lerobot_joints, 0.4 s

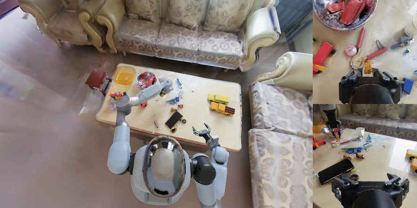R joints -113 76 71 137 20 -31 -38, 303 -313 145, 79 25 -56, 30 -95 -1, 103. L joints -17 -81 55 -62 -154 11 -84, 598 0 79, 16 8 -98, 41 -91 -1, 28. Camera 44 23 1186, 38 2 -92, 5 -100 0
{"right_j1.pos": -112.6, "right_j2.pos": 75.6, "right_j3.pos": 71.0, "right_j4.pos": 136.7, "right_j5.pos": 19.9, "right_j6.pos": -31.5, "right_j7.pos": -38.5, "right_grip.pos": 100, "left_j1.pos": -17.3, "left_j2.pos": -81.0, "left_j3.pos": 55.0, "left_j4.pos": -62.0, "left_j5.pos": -154.1, "left_j6.pos": 11.1, "left_j7.pos": -83.6, "left_grip.pos": 27}

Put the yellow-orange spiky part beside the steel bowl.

{"right_j1.pos": -112.6, "right_j2.pos": 75.6, "right_j3.pos": 71.0, "right_j4.pos": 136.7, "right_j5.pos": 19.9, "right_j6.pos": -31.5, "right_j7.pos": -38.5, "right_grip.pos": 100, "left_j1.pos": -27.7, "left_j2.pos": -73.5, "left_j3.pos": 56.9, "left_j4.pos": -69.6, "left_j5.pos": -164.0, "left_j6.pos": 13.6, "left_j7.pos": -87.5, "left_grip.pos": 16}
